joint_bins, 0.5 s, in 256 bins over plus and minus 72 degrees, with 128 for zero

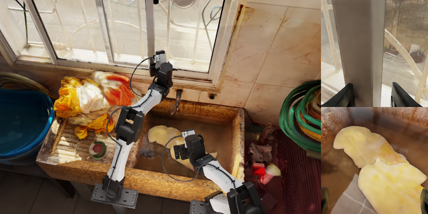R joints 35 62 27 -7 8 7, 267 -67 276, 68 32 -66, 43 -90 1, 97. L joints -19 127 108 18 -47 -2, 625 146 475, 88 48 -2, 48 -88 0, 38. Camera -338 -43 1414, 58 10 -81, 16 -99 0

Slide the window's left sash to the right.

128 128 128 128 128 128 255 130 126 129 123 125 127 91
